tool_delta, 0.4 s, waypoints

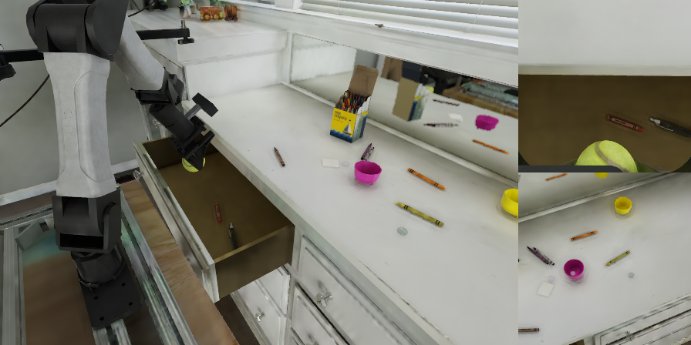R -186 446 711, 44 84 32, 55 3 -84, 59. Camera 400, 0 56 83, 100 0 0

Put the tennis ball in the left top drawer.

R428471597494497500459
